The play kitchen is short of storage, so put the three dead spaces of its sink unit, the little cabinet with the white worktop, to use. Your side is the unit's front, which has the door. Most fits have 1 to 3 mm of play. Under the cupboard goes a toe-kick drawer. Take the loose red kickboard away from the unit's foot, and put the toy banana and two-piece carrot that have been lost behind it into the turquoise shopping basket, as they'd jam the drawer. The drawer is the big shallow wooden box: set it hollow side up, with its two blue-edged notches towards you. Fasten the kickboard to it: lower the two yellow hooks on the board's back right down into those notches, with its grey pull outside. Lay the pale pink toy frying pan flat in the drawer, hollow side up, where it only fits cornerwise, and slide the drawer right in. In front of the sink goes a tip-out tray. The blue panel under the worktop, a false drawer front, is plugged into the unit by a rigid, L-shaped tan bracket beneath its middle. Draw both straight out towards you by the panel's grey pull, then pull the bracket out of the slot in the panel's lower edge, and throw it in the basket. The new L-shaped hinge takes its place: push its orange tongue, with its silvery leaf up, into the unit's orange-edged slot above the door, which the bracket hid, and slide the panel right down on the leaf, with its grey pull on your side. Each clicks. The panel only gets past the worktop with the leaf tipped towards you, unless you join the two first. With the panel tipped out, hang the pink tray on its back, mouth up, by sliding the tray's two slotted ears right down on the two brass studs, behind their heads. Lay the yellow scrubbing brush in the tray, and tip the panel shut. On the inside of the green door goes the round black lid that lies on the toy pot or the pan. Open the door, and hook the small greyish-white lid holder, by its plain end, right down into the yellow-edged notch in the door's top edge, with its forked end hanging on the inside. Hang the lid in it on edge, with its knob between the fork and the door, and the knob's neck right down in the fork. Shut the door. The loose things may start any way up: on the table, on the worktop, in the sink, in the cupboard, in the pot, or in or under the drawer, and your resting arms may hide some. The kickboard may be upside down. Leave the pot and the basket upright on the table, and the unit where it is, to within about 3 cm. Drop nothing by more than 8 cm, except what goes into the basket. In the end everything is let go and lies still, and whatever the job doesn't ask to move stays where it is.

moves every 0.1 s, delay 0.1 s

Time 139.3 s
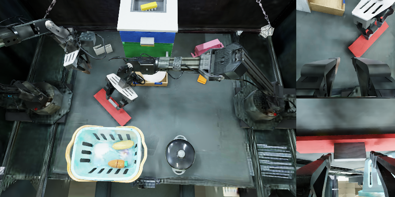C570 R459685310459582460570500429062 L439665341541587474498529596021

R499503500
R500503500
R500503500
R500502500
R500503500
R500502500
R500503500
R500502500
R500503500
R500502500
R500502500
R500502500
R500503500
R500502500
R500503500
R500503500
R500503500
R500503500
R500503500
R500502500
R500502500
R500502500
R500502500
R500502500
R500502500
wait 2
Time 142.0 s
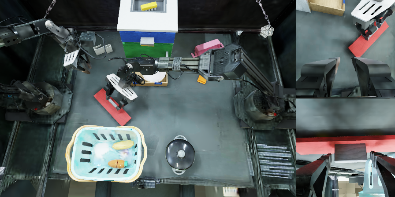C570 R458686310459582460570500429062 L439665341541587474498529596021

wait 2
R500500500500499500460
R500500501500499500460
R501501500500500500460
R501500501500500500460
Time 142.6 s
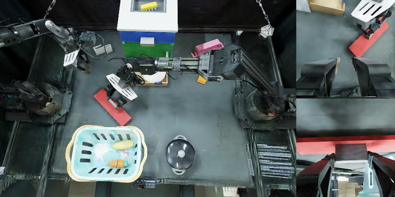C570 R458686310460582460571500429050 L439665341541587474498529596021

R501501501500500500460
R503488502502499499490
R505478503504498498490
R510478505511496496490
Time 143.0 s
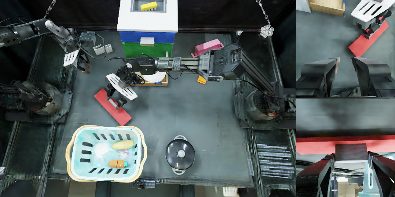C570 R459685310461583460571500430050 L439665341541587474498529596021

R514479507516494495490
R515479507519492495490
R515480508520492495490
R515481509521492495490
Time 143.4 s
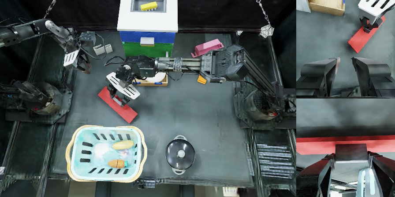C570 R465684312473592473576504435050 L439665341541587474498529596021

R516482511521492495490
R516483512521492494490
R517484513521492494490
R517484513521492494490
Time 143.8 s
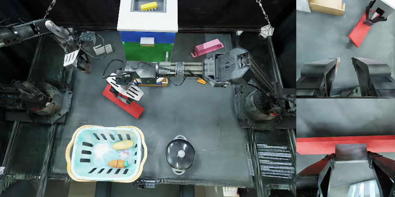C570 R471682315484598494583510445050 L439665341541587474498529596021

R518485513522492493490
R518486513521492493490
R519487512521492493490
R519487512521492493490
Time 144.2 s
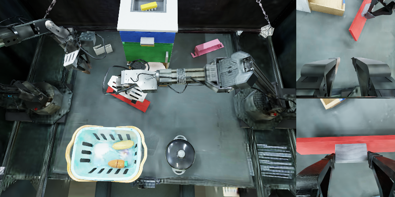C570 R476681318493598517589514457050 L439665341541587474498529596021

R520487513522492492490
R520487513522492492490
R520486512522492492490
R520486513522492493490
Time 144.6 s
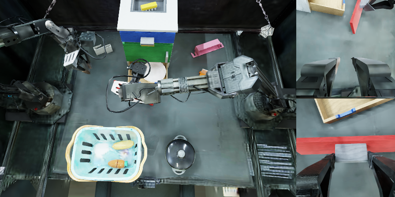C570 R483680321501592540594512469050 L439665341541587474498529596021

R519485513521491493490
R519485513521492493490
R519486513521492493490
R513487510515494495490
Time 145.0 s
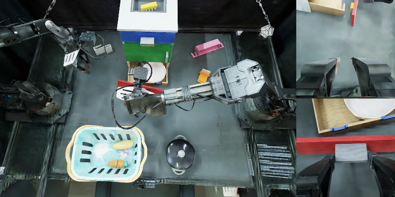C570 R489679324505580560598508482050 L439665341541587474498529596021

R511487509513496496490
R512487510513496496490
R512488510513496496490
R509488507511496497490
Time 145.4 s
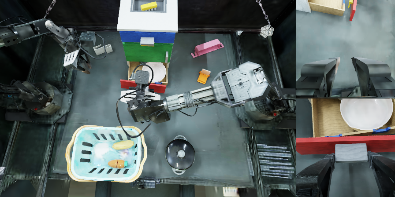C570 R493678326506570571599503488050 L439665341541587474498529596021

R508487506510497498490
R509487506510497498490
R510488507511496498490
R508488507510496498490
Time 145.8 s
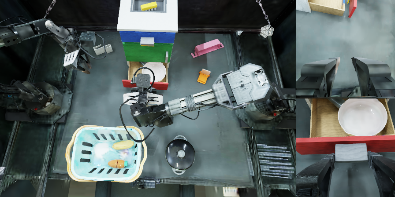C570 R496678327506562578600499493050 L439665341541587474498529596021

R505489505506498499490
R503489504504499500490
R502489504
R502490503
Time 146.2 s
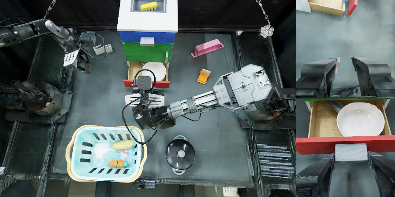C570 R497677328506558582600498495050 L439665341541587474498529596021

R503490503
R502491503
R502490503
R502490503
R502490503
R502490503
R502490503
R501490503
R501490503
R501493502
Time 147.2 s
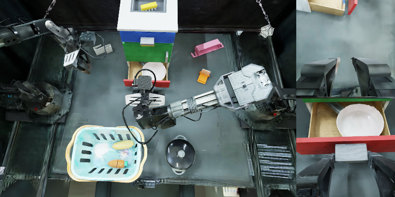C570 R497677328505557582600498495050 L439665341541587474498529596021

R502494502
R502494502
R501493501
R501494501
R501494502
R501494502
R501494502
R501494502
R501494502
R501494502
R501496502
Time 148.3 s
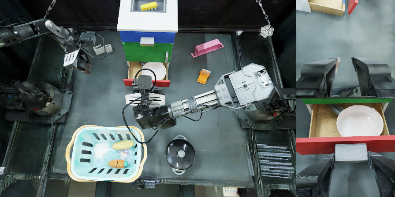C570 R497676328505556582600498495050 L439665341541587474498529596021

R501498501
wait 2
R500501501
R501505501500499500490
R501506501
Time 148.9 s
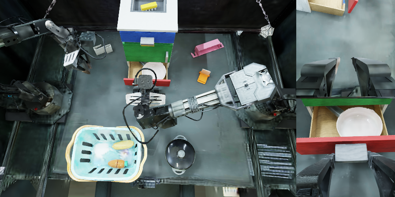C570 R498675329505556583600498495050 L439665341541587474498529596021

R500507501500498500490
R500507502
R499506502
R499504502
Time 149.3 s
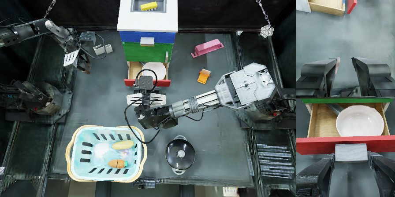C570 R498677329503556583600498497050 L439665341541587474498529596021

R500503502
R500502502
R500502502
R500502502
R500502502
R500502502
R500502502
R500502502
R500502502
R500502502
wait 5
R500504501
R500506501
R501508501
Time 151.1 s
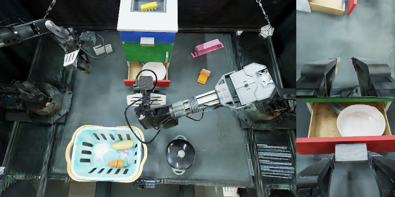C570 R497678329502556583600499498050 L439665341541587474498529596021

R501509501
R501511501
R501513501
R501514501
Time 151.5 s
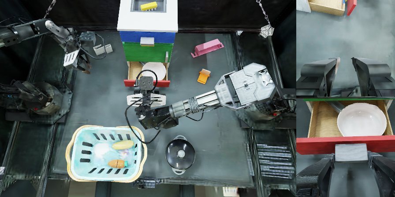C570 R497679329502556583600500498050 L439665341541587474498529596021

R501513501
R501513501
R501512501
R500500500500500500490
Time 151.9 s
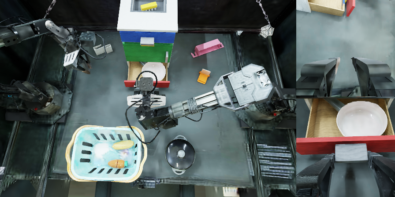C570 R497680329502556583600500498050 L439665341541587474498529596021

R500500500
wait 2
R500500501
R499499502500501499490
R500499503
R500500504
R499500504
R499500503
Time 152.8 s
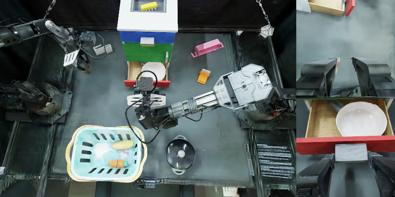C570 R498680329503555583600499497050 L439665341541587474498529596021

R499500502
R499501502
R499500502
R499500502
R499500502
R499500502
R499500502
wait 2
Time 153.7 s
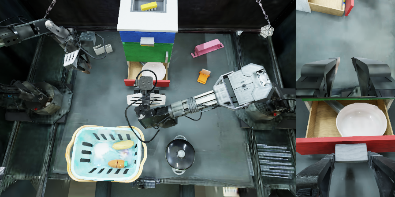C570 R497680330503555583600499497050 L439665341541587474498529596021

hold
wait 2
R500504500
R500505501
R500505500
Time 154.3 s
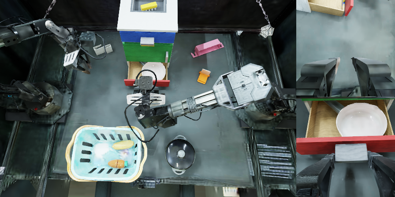C570 R497680330503555583600499497050 L439665341541587474498529596021

R500506500
R500508500
R501509499
R501511499
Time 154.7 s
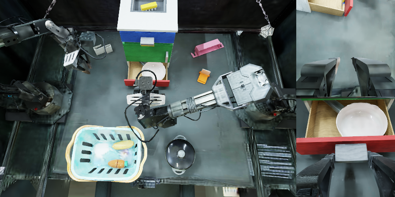C570 R497681331503555583600499497050 L439665341541587474498529596021

R500500500
R500500500
hold
hold
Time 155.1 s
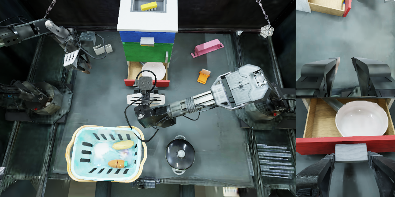C570 R497682331504555583600498496050 L439665341541587474498529596021

R499498499
R499500499
R499503499
R499504499
R499505499500500499490
R499506499
R500506499
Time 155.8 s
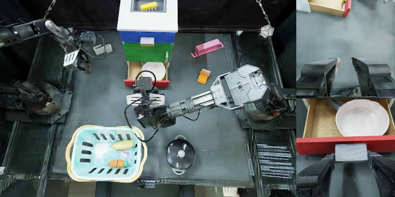C570 R497683331504555583600498496050 L439665341541587474498529596021

R500507499
R500506499
R499507499
R500506499
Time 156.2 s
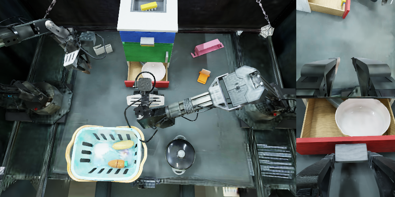C570 R497685331505555583600497496050 L439665341541587474498529596021

R500505499
R499503499
R500503499
R500503499
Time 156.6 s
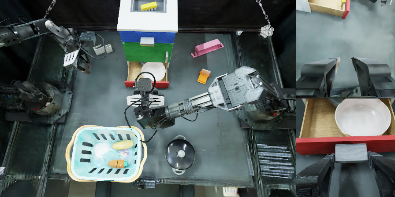C570 R497685331505555583600498496050 L439665341541587474498529596021

R500503499
R500503499
R500503499
R500503499
R500502499
R500502499
R501503499
R501503499
R501503499
R501503499
R501503499
R500502499
R500500500
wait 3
R500500506
R501500513
R501499518
R501499525
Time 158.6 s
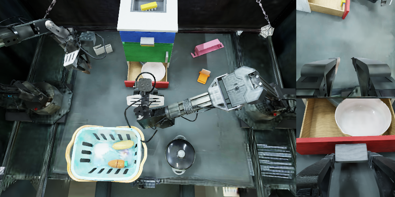C570 R497685331504555583600498496050 L439665341541587474498529596021

R501499534
R502499542
R502500546
R502499542
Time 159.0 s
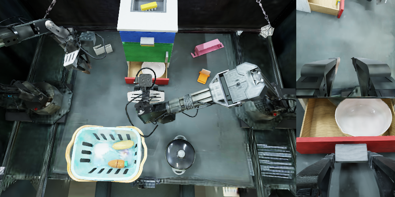C570 R497686337503556583600498497050 L439665341541587474498529596021

R503498536
R503498525
R502498522
R502498521
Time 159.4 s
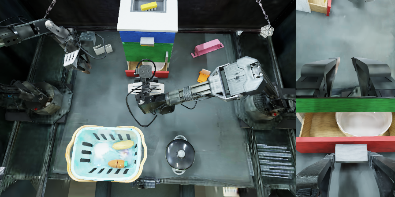C570 R497686345504555583600498497050 L439665341541587474498529596021

R502498521
R503498522
R503498522
R503498523
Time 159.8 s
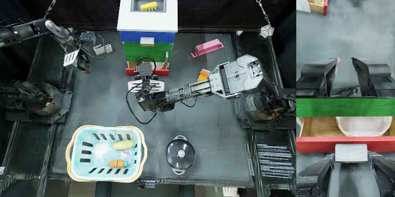C570 R497686347504555583600498497050 L439665341541587474498529596021

R503498521
R503498518
R503498515
R503498512
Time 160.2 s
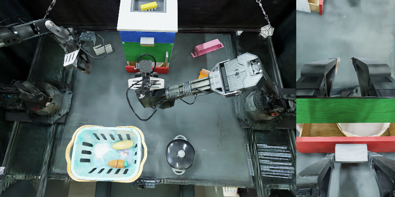C570 R498686350504555583600498497050 L439665341541587474498529596021

R503498511
R503498511
R503498511
R503498511
R503498511
R503498513
R503498515
R503498516
R503498518
R503497519
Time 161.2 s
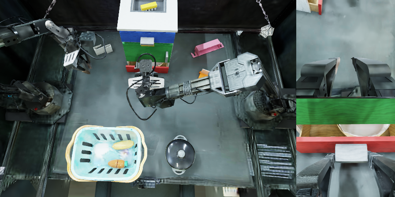C570 R498686351504555583600498497050 L439665341541587474498529596021

R503498519
R503498519
R500500500500500500490
R500500500
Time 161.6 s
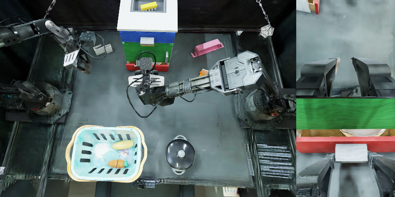C570 R498686353504555583600498497050 L439665341541587474498529596021

hold
hold
R500500503
R501500505
R501500507
R501499509
R502499511
R502499513
R500500500
hold
R500499501
hold
R500499503
R501499505
R501499507
R501498509
R502498511
R502498513
R502498515
R500500500
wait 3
R500498502
R501498502
R501498501
R502497501
R502497501
R502497501
R502497501
R502497501
R502497501
R501497501
R501497501
R501497501
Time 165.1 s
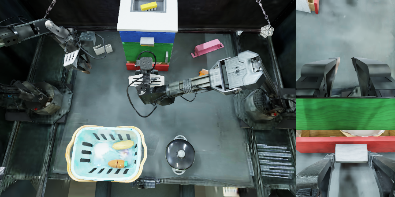C570 R498686353503555583600497498050 L439665341541587474498529596021

R501497501
R501497501
R501497501
R501498501
R500498500
hold
R500498500
R500498500
R500498500
R500498500
R500498501
R500498500
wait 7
R500498503
R500499505
R499499508
R499498509
R498498510
R499499510
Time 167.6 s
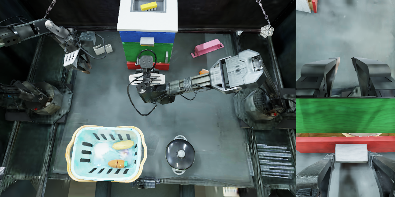C570 R499686355504556583600497497050 L439665341541587474498529596021

R498499509
R498499509
R498499510
R498499510
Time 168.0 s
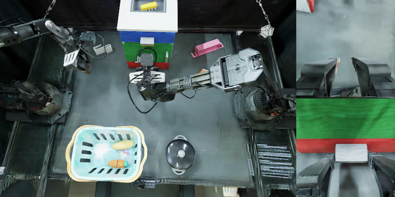C570 R499686357504556583600497497050 L439665341541587474498529596021

R498499510
R499499509
R499498509
R499498509
R499499509
R499499509
R499499509
R499499509
R499499509
R499499509
R500500500
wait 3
R499501501498500500490
R499501501497500500490
R499501501497500500490
hold
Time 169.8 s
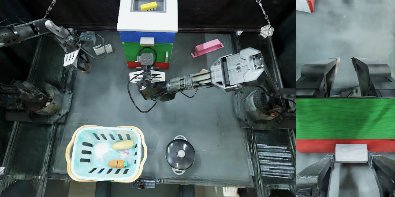C570 R499686357504557582600497497050 L439665341541587474498529596021

R499501501499500500515 L513498500502494499500
R499501501499500500515 L526496500505487498500
R499501501499500500513 L536495499508484497505
R498501498 L539494500509483497505
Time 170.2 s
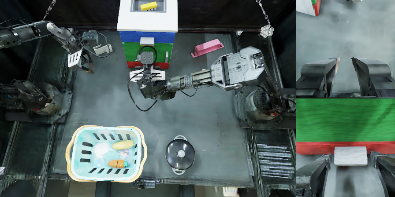C570 R499686358504558582600497497063 L444665341544588481487527595022

R497496482 L540493501510482496505
R496492467 L541492502510482496500
R502482460500499503500 L540492502510484496500
R506475459500498507500 L537492503510486497500
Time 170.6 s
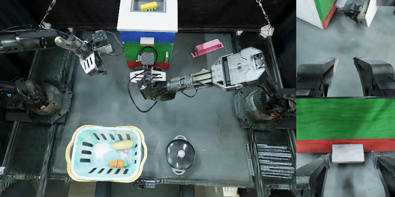C570 R500684355506558581600497496063 L457663340549587501463520591027

R508479470499499507500 L526493504508492498500
R515479481499499508500 L523494503508494498500
R522477487500499510500 L522494505507492498500
R525472487500499513500 L525494502507492498500
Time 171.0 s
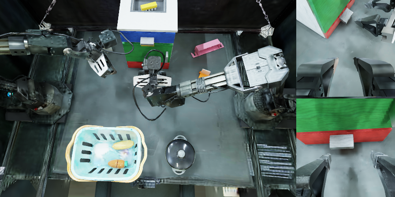C570 R504676347500558582600506496063 L466662341549586514450515585027

R517480488500498509500 L519495502506495498500
R517481487500498509500 L519495503506495498500
R521479488501498510500 L521494504507492498500
R524474486501498512500 L525495503507491498500
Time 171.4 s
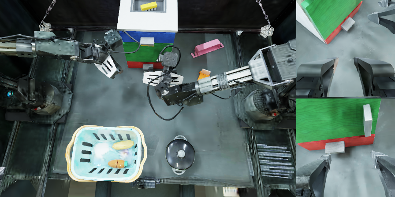C570 R511666345492556582598520496063 L472661342548584524440512579027

R517483488501498508500 L519496501506495499500
R517483488500498508500 L519495503506494499505
R521480488500498509500 L521494504507492499505
R524475487501498511500 L524494504507490498500
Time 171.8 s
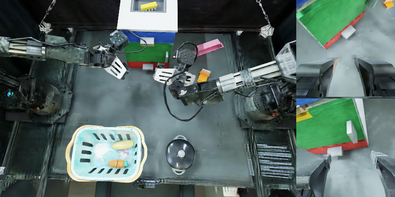C570 R519657343484554583594534496063 L478660342546582534431509572030

R517485489501498508500 L519495503506494499500
R518485489501498508500 L519494504506494499500
R521481490501498509500 L521494505507491498500
R525476488501498511500 L524493504507489498500
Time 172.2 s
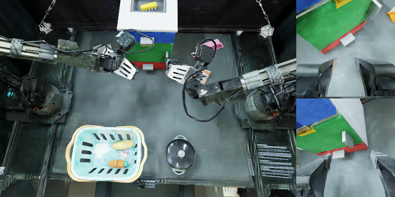C570 R526648341477550583588547497063 L485660343542580543423507563031

R517485489501498507500 L519494503506493498500
R517486490501498506500 L520494504506492498500
R520483489501498507500 L524493506507489498500
R519482489501498508500 L524493506507489498500
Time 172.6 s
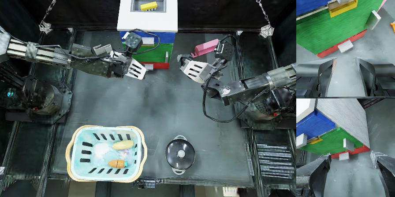C570 R534639339470546583581558497063 L491659345537577552415505553031

R519482489502498508500 L528491506508487498500
R519482489502499508500 L531490507509484497500
R512490491502499504500 L535489508510482496500
R503500493 L536488508510481496500
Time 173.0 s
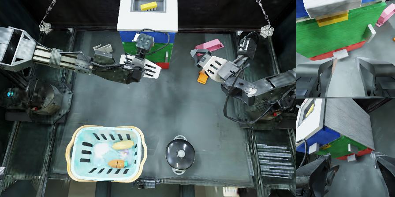C570 R542629337464541584572569498063 L501658347527572564407504536031

R498507495501498497500 L535488509510481496500
R496508494501498497500 L532487508510483496500
R496508494501498497500 L522488505507488497500
R495508494501498497500 L518488505506490497500
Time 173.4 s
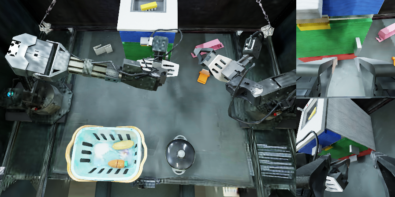C570 R543628337463540584571570498063 L512658349513565575401504514031

R495508494501498497500 L518487505506491497500
R495508494501498497500 L517487504506491497500
R495508494501498496500 L511488503505494497500
R495508494501498496500 L505490502504498498500
